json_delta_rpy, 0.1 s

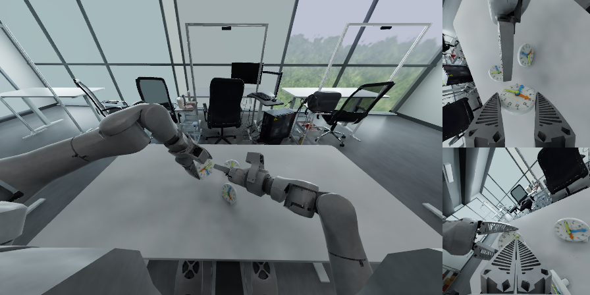R 297 50 168, 64 71 -31, 38 -63 -68, 0. L 309 108 151, 35 -30 -89, -76 47 -45, 99. Base. Camera -115 25 576, 81 0 -59, 0 -100 0

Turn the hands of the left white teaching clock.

{"right": {"position": {"x": 1.4, "y": 0.4, "z": -1.5}, "rotation": {"roll": -0.2, "pitch": -0.1, "yaw": 0.0}}, "left": {"position": {"x": 2.0, "y": -1.2, "z": 3.2}, "rotation": {"roll": 0.1, "pitch": -0.3, "yaw": 0.1}, "grip": 0.57}}
